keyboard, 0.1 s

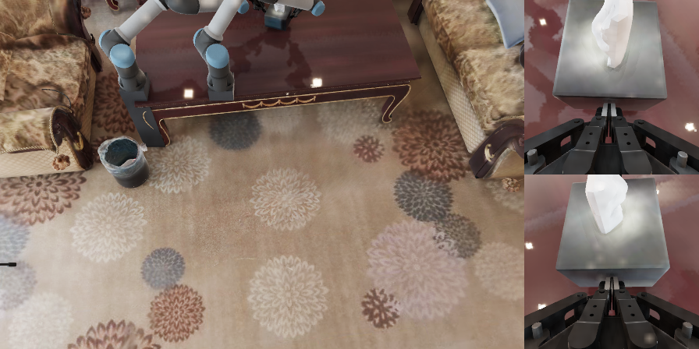R 16 1828 2136, 61 78 -15, -33 8 -94, 1. L 187 1819 2072, -47 86 17, 34 0 94, 1. Camera 2444, 0 88 47, 100 0 0

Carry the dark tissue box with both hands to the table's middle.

R> x1 L> x1
